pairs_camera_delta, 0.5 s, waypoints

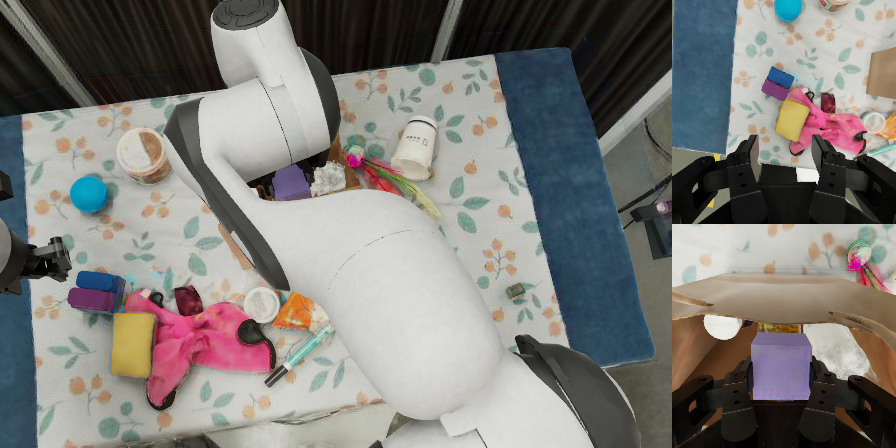R -68 -61 967, 7 48 88, 95 -29 8, 44. L -371 68 831, 0 27 96, 95 -30 8, 48. Camera 1143, 0 -26 -96

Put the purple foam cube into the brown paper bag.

R: position x=+0 y=+1 z=+0 rotation rx=-0.2 ry=-0.3 rz=+0.1 grip=+14 | L: position x=+0 y=+0 z=+0 rotation rx=+0.2 ry=-0.6 rz=+0.2
